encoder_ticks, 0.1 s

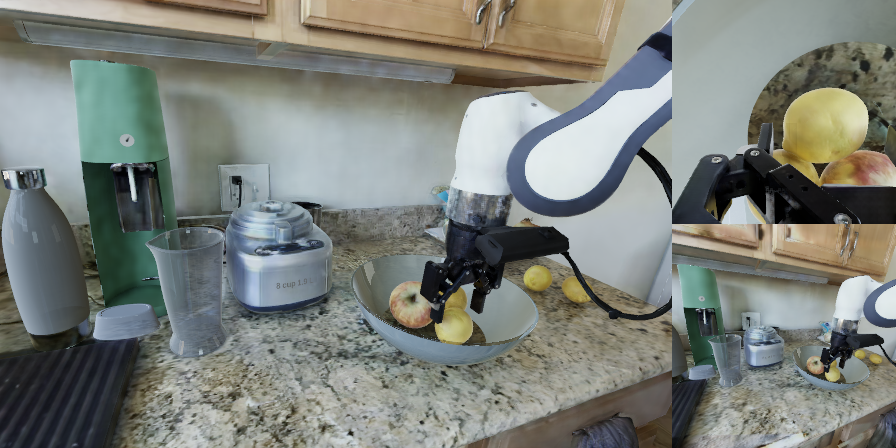R joints 20 13 10 -133 -5 148 33, 454 265 61, 0 0 -100, 0 100 0, 82. Camera 97 650 370, 87 -38 -32, -39 -92 5
2275,2200,2163,536,1996,3729,2424,82

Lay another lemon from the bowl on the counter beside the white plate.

2278,2221,2159,536,1988,3751,2431,82
